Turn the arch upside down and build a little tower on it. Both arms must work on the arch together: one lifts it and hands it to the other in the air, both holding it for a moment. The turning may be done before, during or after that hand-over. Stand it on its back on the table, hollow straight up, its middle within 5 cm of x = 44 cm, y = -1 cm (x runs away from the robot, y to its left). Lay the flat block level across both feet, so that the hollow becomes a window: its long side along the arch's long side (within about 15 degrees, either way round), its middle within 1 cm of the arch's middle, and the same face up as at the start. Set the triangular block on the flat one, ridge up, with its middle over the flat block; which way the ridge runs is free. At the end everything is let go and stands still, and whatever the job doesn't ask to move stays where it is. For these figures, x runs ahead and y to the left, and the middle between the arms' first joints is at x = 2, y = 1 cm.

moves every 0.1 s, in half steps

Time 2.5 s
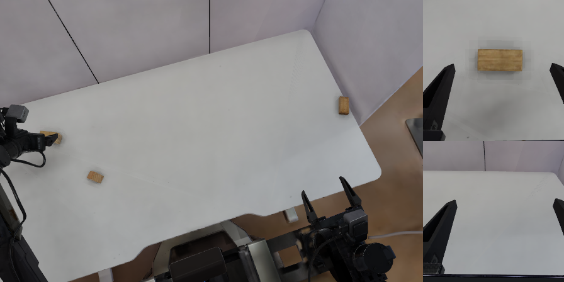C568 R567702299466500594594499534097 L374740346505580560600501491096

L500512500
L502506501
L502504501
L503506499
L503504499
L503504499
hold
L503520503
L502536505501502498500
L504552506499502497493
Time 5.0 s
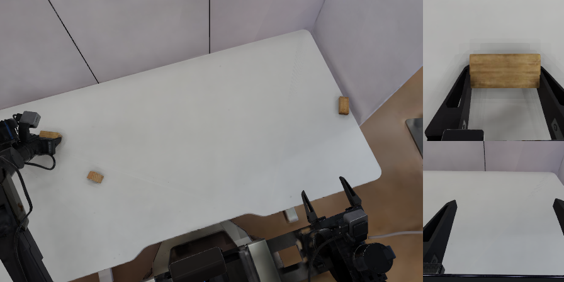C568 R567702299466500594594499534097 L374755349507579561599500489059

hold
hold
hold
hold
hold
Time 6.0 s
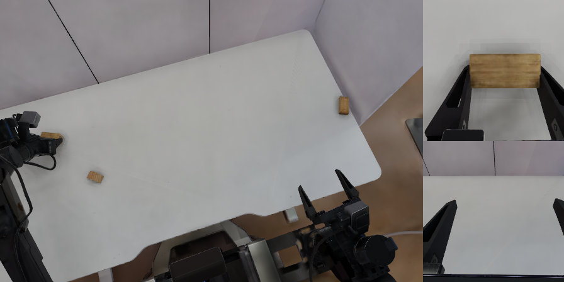C568 R562695303459500591591505541097 L377752347510582557599494490059

R425434547486468514500 L546424496485490465490
R404434552484462515500 L562418493479486452490
R397448560481466517500 L574422491479486448490
R399456566481472517500 L576430489478486449490
R381474552480466514500 L583444483474486448490
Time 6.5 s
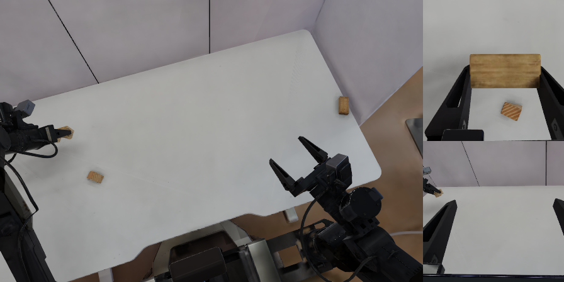C568 R539680315434502575573525563097 L395735343541580544587451509059

R376484548479468511500 L585446484475486446490
R369498539479468511500 L587446483475486446490
R366506534479468511500 L588448481477484447490
R368522524479468510500 L592448480477486447490
R367532520480472508500 L594448475474486448490
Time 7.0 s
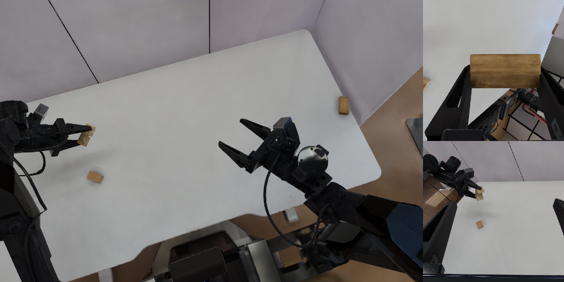C568 R509680324417504555551545574097 L417723338571561534550421535059

R369546510479474505500 L596448477474486448490
R369552503480472503500 L598448472475486446490
R376562495480474501500 L588454475479488452490
R381568493481478499500 L580458474482490457490
R402566490486484497500 L568464478485492465490
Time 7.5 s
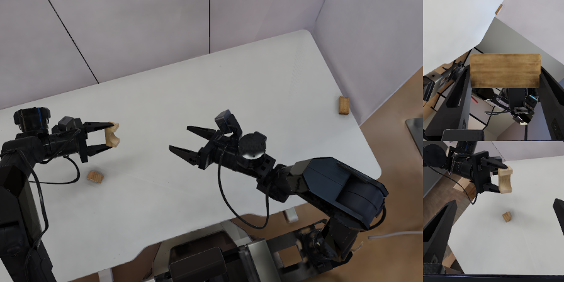C568 R480693324407510537535558573097 L439712334588533535507419558059

R421556488491488497500 L559470479489494471490
R450540490492492497500 L553472483492494474490
R466524494496494499500 L551472482492494474490
R484508498 L554470481491494473490
R492500499 L554470481491494473490
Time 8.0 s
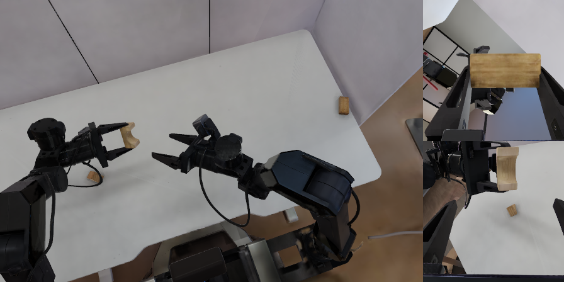C568 R471700323406513531533561572097 L452705331591513539482428567059

L546476485495496479490
L536480488497498484490
L522486493497498490490
L515490495498498493490
L507494498
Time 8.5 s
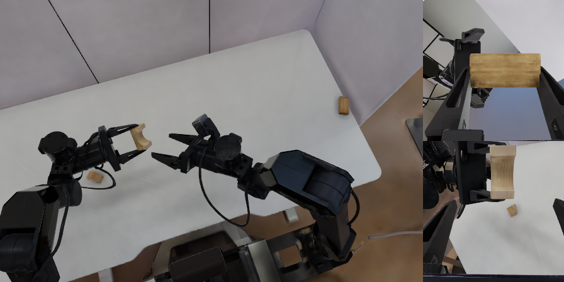C568 R470700323406513531532561573097 L459701328592504540473433569059

hold
hold
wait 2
R483500505500500500486
R467502509500500500486
R459506513500500500479
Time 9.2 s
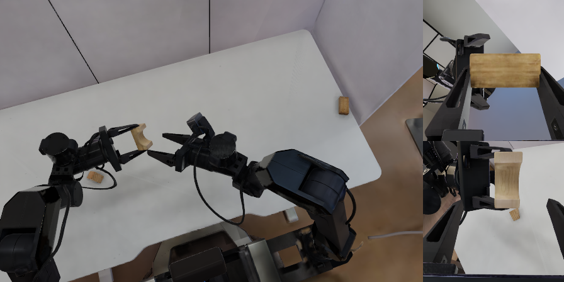C568 R466700324405511530531561573082 L459700328592504540473433569059

R461508513499500497486
R468508512499500497492
R473504509
R480504508
R483506505500502500486
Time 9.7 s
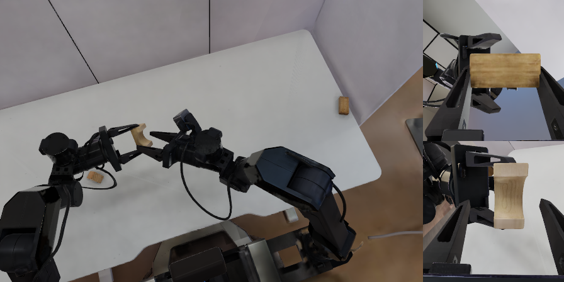C568 R459700326405512530531561573068 L459700328591504540473433569059

R485504505500502500486
R485506505499500497492
R486502508
R487504506
R492504504500500500460
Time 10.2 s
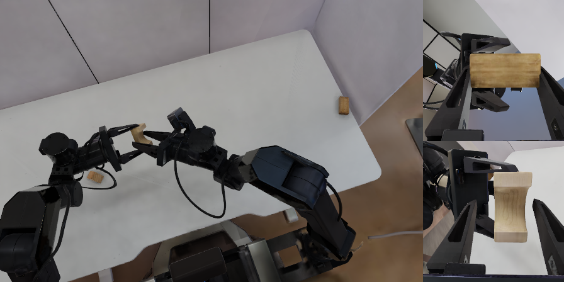C568 R456701327405512530531561573044 L459700328591504540473433569059

R497506501500500500460
R502504501501502498460
R499500496501500498472
R499500496498498499472
R499502496498498499472
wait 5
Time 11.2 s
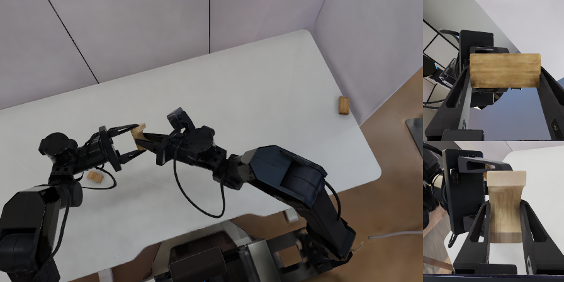C568 R456702328406513531532561573029 L459700328591504540473433569059

L498500499500500500531
L498500499500500500531
L496500499500500500526
R503496510 L494500498502500501507
R512500509501504498490 L482500491501500503500
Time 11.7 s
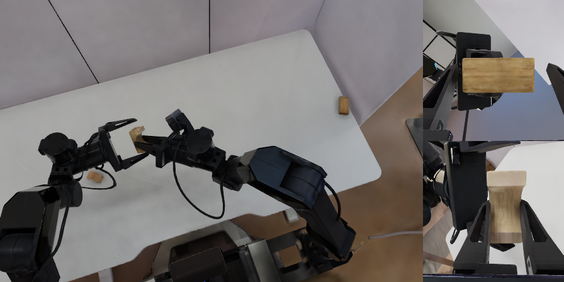C568 R455702326405514529531561573029 L458700328591504541473432568089

R517504506 L467502486
R523514506500504483490 L459504483496498511495
R526524511498504470490 L459508485492496521500
R529534519495506456490 L459504485491496524495
R531540526496508447490 L456500486494496528500
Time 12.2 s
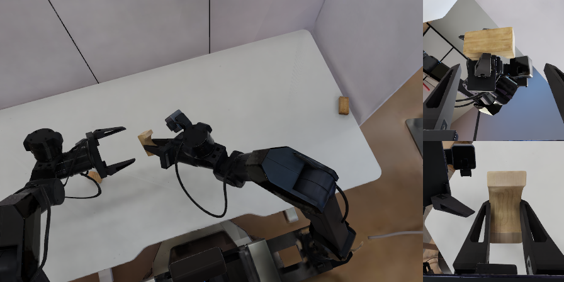C568 R461711327413539530548552570029 L450704324589520541483431571084

R532554529495508443490 L455510488490494533500
R529564532495508438490 L455514490489494536500
R528576534494508436490 L449522488488492545495
R526590535494508436490 L441530487486490555495
R526606535494508436490 L443534486485490558494
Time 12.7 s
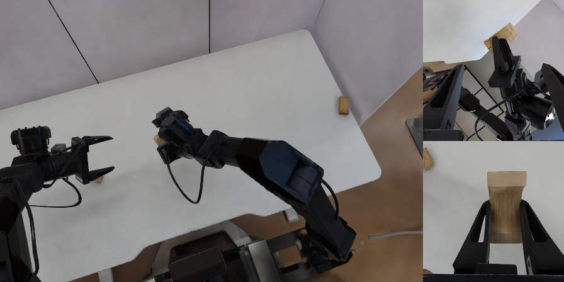C568 R469729334449580532573521565029 L437712321569559543505437578078

R525618537494508436490 L447536487485492558500
R518612528494506453490 L453540489485492558500
R510598521496504471490 L459544489484494560500
R509574512498502487490 L464544489484494560495
R503552510 L467546490485494558495
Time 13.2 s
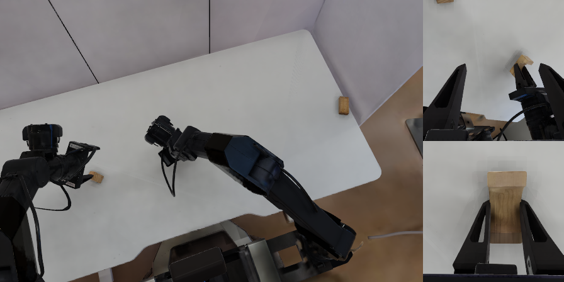C568 R472753338476592530579500562029 L423723318522590537528458586073

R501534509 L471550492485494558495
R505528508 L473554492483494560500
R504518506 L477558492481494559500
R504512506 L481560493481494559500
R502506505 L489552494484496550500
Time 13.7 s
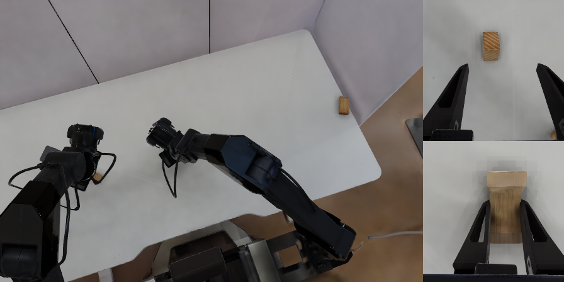C568 R472756339475592531579501562029 L414735316468592523535488593069

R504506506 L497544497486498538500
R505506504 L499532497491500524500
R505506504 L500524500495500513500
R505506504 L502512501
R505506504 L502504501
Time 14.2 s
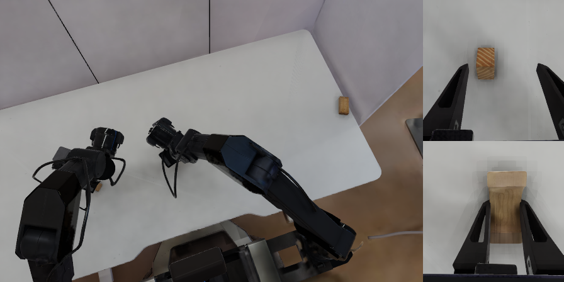C568 R472756339475592531579501562029 L413741316454587518535500594069

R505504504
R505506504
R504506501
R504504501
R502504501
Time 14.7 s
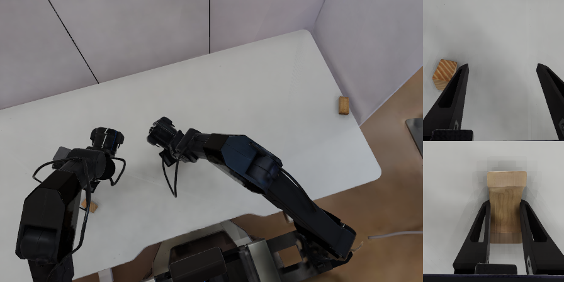C568 R472756339475592531579501562029 L413741316454587518535500594069

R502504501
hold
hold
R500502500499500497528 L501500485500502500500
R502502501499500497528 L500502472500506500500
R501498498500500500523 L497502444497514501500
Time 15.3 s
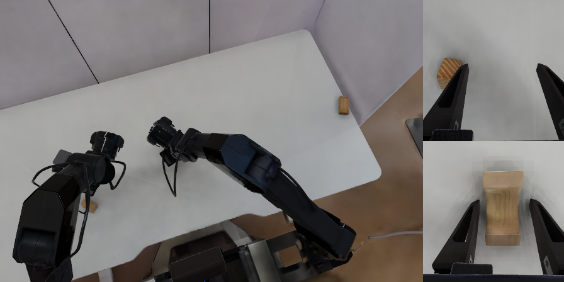C568 R473757340476592531579500561053 L413742313454587520538499593069

R499490497499500502505 L495502426498522499500
R497472497 L494500417498522499500
R497454497 L495500420500520500500
R529442508505506504500 L497502439498514499500
R560434522512512507500 L497502454498508499500
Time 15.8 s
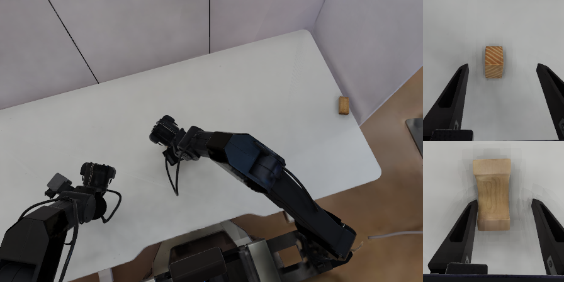C568 R478753340478592532580498559055 L412742297457586526552500585069

R599438532516520508500 L499502480
R619448537516526508500 L500504489
R629460536517526506500
R629462536517526506500
R630466535517526506500
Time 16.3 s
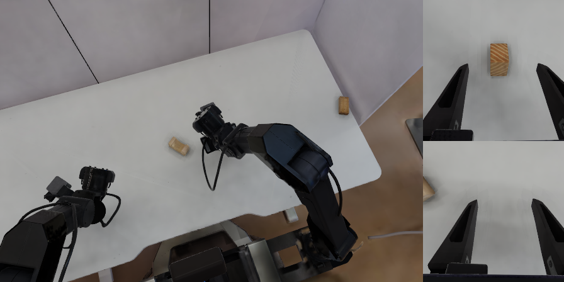C568 R507746349484587547591495541055 L412742295457586526553500585069

R629468536517524506500
R629472536516524508500
R631474537516526508500
R633476538517524506500
R631476537517524506500
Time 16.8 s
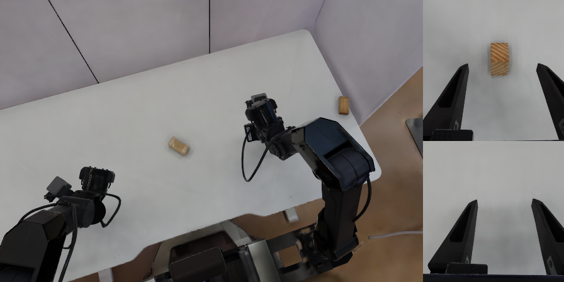C568 R543742358493579561598494520055 L412742295457586526553500585069

R631478537517524506500
R632480540517524506500
R634482540515526505500
R634484540515526505500
R634486540518524504500
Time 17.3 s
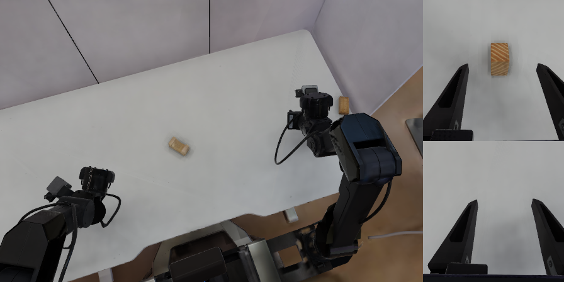C568 R572739367501571570600496502055 L412742295457586526553500585069

R637488539518524504500
R638494537514524503500
R636494541514522503500
R613496539512514502500
R595498532508506501500
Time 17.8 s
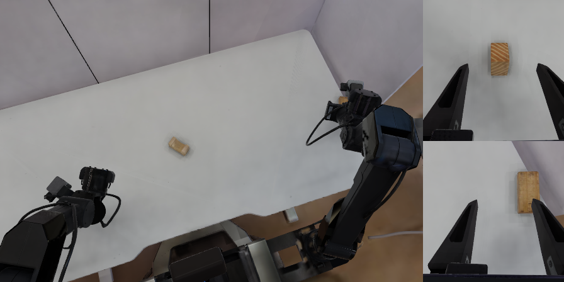C568 R602741374510566574599499487055 L412742295457586526553500585069

R561498524
R544498520
R517496512
R505490510
R499486508
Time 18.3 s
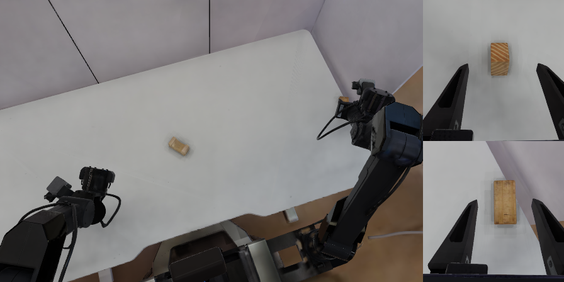C568 R609743376511566575599500486055 L412742295457586526553500585069

R499484508
R499484508
R499484508
R498490506
R499494504
R499494502
R499496502
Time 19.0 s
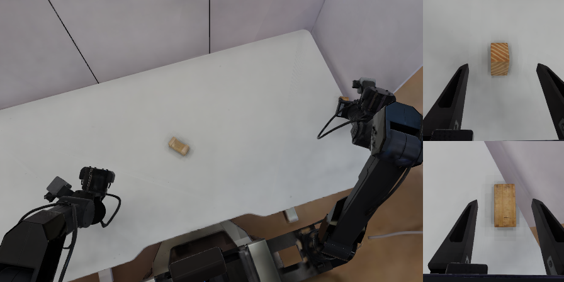C568 R609742377511565576599500487055 L412742295457586526553500585069

hold
hold
hold
R501518503
R503534503
R503548503
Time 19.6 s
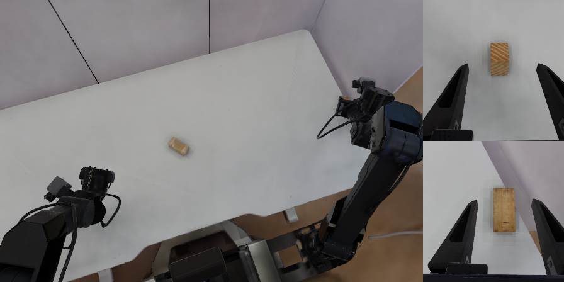C568 R610744378511563577599499487055 L412742295457586526553500585069

R500550500
R500542500
R500532500
R500526500497498501500
R500522500
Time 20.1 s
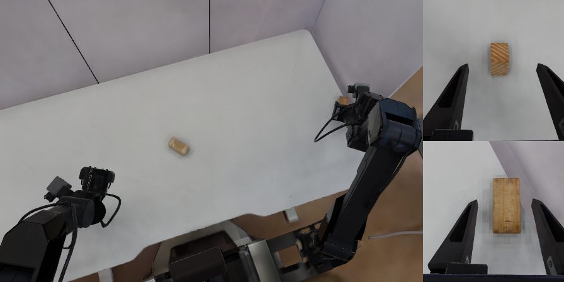C568 R609752378510565576599500488055 L412742295457586526553500585069

R502518501
R504516501
R504516501
R504516501
R502510501502500501460
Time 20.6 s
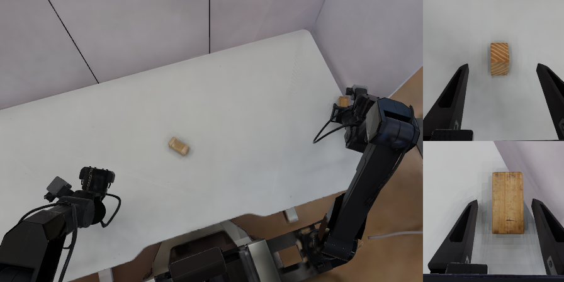C568 R609756379509565575599500488049 L412742295457586526553500585069

R502504501502500501460
R503502499500500500460
R503502499500502500472
R503502499500502500472
R503502499500500500472
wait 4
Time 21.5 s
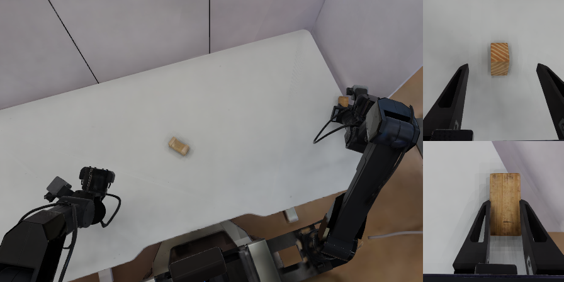C568 R610756379509564576599500488029 L412742295457586526553500585069

R494488498
R491476497
R465460491498494499490
R443446488501486498490
R400446476503476499490
R374452467502472501490
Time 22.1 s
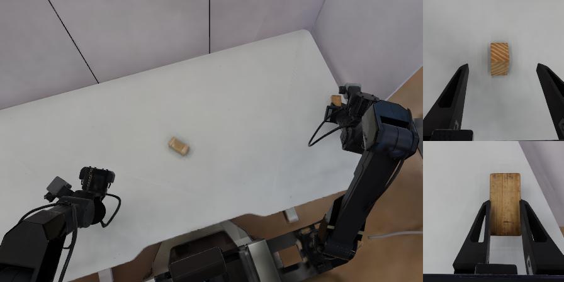C568 R598747375503565576600500497029 L412742295457586526553500585069

R355464460500470500490
R354470462502470501490
R355478460500470500490
R355482460500472500490
R353484459502472501490
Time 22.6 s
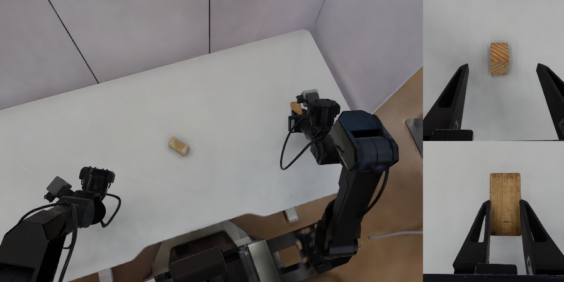C568 R564742366486565574598500519029 L412742295457586526553500585069

R352488457502470501490
R352490457502472501490
R352492457500472500490
R350494456500472500490
R349494458502472501490
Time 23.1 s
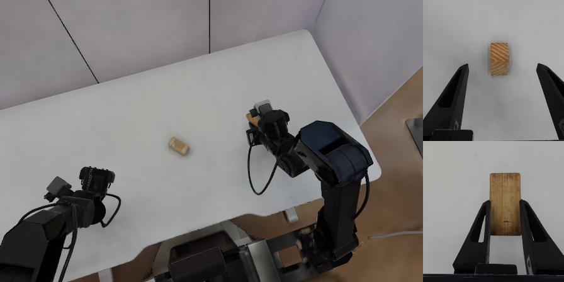C568 R530740356471565570592500538029 L412742295457586526553500585069

R350498456502472501490
R353504455500472500490
R353504455500474500490
R354504455500474500490
R374506460502478501490
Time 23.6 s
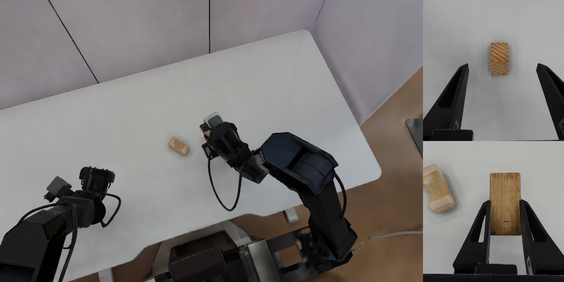C568 R497742347457565563583500556029 L412742295457586526553500585069

R396506469501482503490
R432504477500488500490
R452502485500492500490
R476500491
R489496496
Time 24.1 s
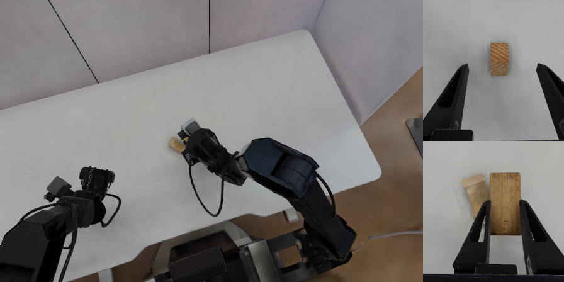C568 R484743343452564560578500562029 L412742295457586526553500585069

R497498497
R497496497
R497496497
R497498497
R497498497
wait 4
R492500499500492500490
R484502498500484500490
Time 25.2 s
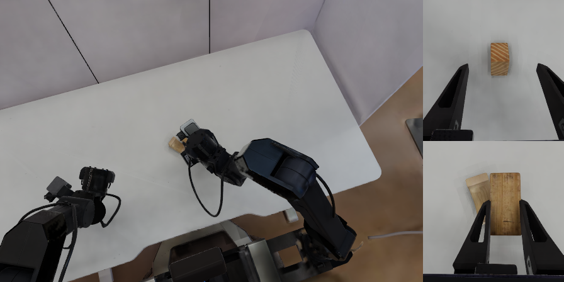C568 R483743342450565558576500565029 L412742295457586526553500585069

R481504499500476500490
R481506499500470500490
R483508505499470502490
R485508507501472503490
R487514506502478501490
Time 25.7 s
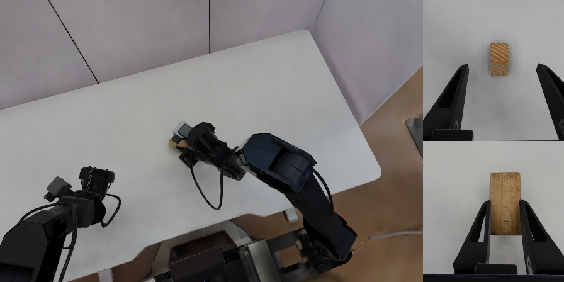C568 R477744340437565542556500583029 L412742295457586526553500585069

R489518507500486500490
R492520505500494500490
R496520505
R501516504
R501510503
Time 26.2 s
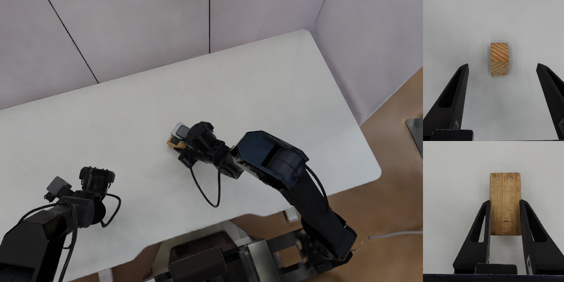C568 R475748341435565540552500585029 L412742295457586526553500585069

R501504503
R502504501
R502504501
R501504503
R502504501
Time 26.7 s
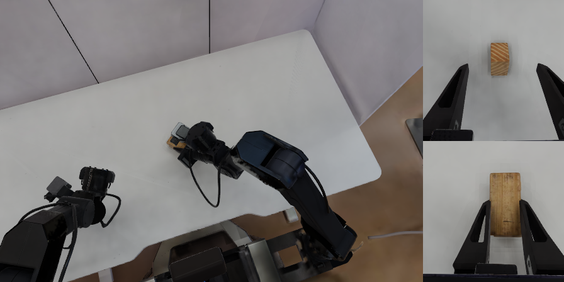C568 R475748341435564540552500585029 L412742295457586526553500585069

R502504501
R504502501
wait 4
R500500500500500500528 L498514499500500500494
R500498500500498500528 L497528501500500500494
R500496500500500500524 L496546499498500499493
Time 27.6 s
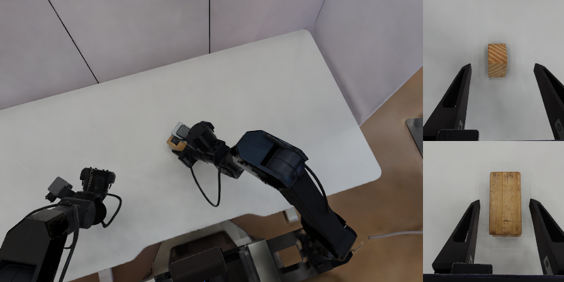C568 R475749341435564540552500586053 L412745296458586528553499585063

R500492500499500502505 L494556498
R498476499499500502508 L493552495498500499495
R498464499500500500507 L493546495
R516442502501500503512 L495534496498500499495
R537428503503500503508 L497524497
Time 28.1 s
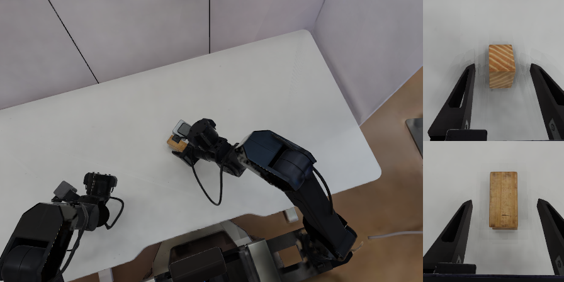C568 R478743341435565539552500586068 L411755296458586528554499584056

R573434503503500503512 L498516499497500501494
R597446501501500503508 L498510499
R612460502500502500511 L498506499500500500490
R614460503502504501508 L499502502500500500492
R596466501501502503505 L498502499500500500460
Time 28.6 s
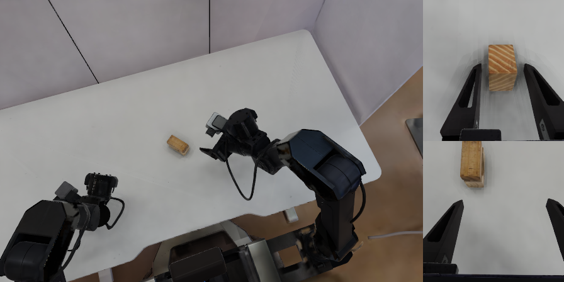C568 R501732341434565539551500586084 L411756296458586528554499584037

R578472501 L498502499500500500460
R552478502 L499502497500500500470
R536484500 L499502497498500499478
R515490499 L499502497498500499478
R504494499 L500502500500500500478
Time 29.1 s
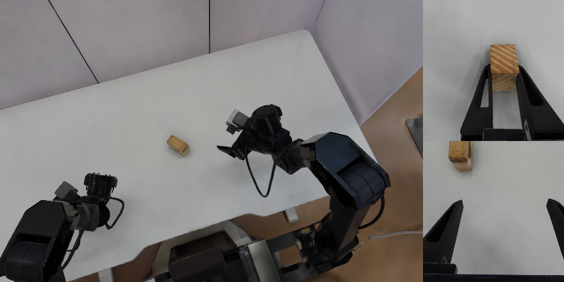C568 R511729341434564540552500586085 L411756296458586528554499584023

R500496500
R498496499
R498496499
R498496499
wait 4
L502488501
L504474501
L522450516500510500490
L538430535504518499490
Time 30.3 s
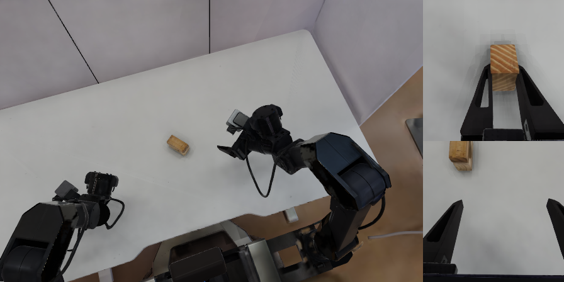C568 R512729341434564540552500586085 L413752296459587525557503582023

L573424563509532499490
L600428577507542498490
L618442586507546498490
L620454586505544498490
L622470585503544499490
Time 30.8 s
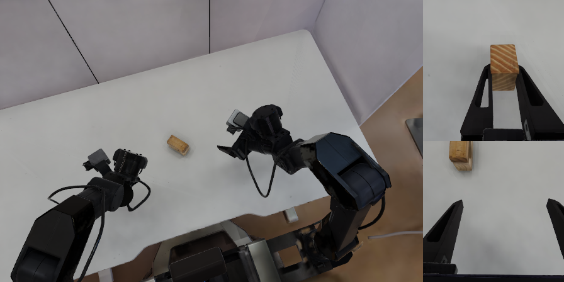C568 R512729341434564540552500586085 L437740313471587539582501557023

L624474586505542498490
L625482584505542498490
L625488584504542499490
L606494573504534499490
L587498559503526497490
